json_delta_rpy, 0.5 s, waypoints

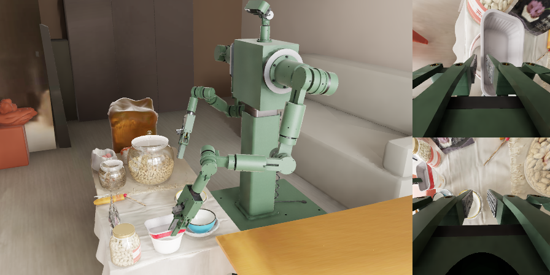R 428 -144 228, 36 32 -88, -7 -93 -36, 29. L 594 321 111, 32 -32 -89, 8 -93 36, 19. Base. Camera 909 1573 976, -32 -88 -34, -94 34 0

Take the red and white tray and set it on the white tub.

{"right": {"position": {"x": 0.0, "y": -0.3, "z": -0.3}, "rotation": {"roll": 0.3, "pitch": 0.1, "yaw": -0.6}, "grip": 0.35}, "left": {"position": {"x": -24.2, "y": 23.3, "z": 65.0}, "rotation": {"roll": 0.0, "pitch": 0.5, "yaw": 0.1}, "grip": 0.40}, "base": {"forward": 0.1, "left": 0.0, "turn_left": 0.0}}
